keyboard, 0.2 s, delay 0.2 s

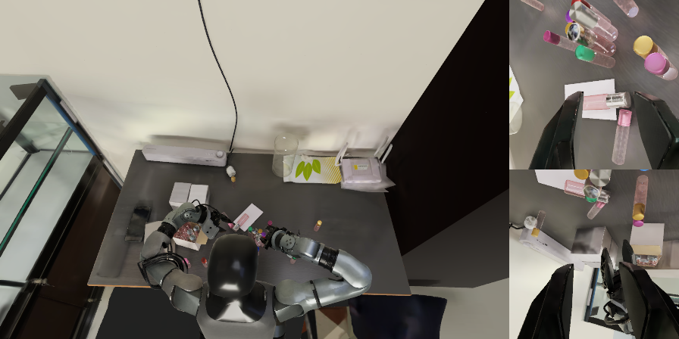R 43 902 344, -48 72 50, -54 21 -82, 31. L -97 983 403, 75 66 -5, -57 60 -56, 37. Camera 1103, 1 83 56, 100 -1 0

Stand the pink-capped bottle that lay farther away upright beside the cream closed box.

L> a9 r3 w4 i2 j2
